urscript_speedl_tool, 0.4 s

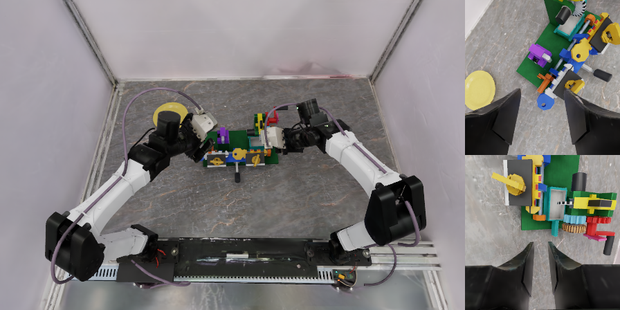R 136 815 480, -60 75 26, -7 -38 92, 21. L -117 762 474, 59 53 61, 59 23 -77, 61. Camera 962, -3 88 48, 100 3 0

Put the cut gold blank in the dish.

speedl(in_tool([-0.042, 0.035, -0.047, -0.30, 0.24, 0.56]), a=5) # right
rq_move(196) # right
speedl(in_tool([0.043, 0.084, 0.084, -0.23, -0.24, 0.61]), a=5) # left
rq_move(73) # left
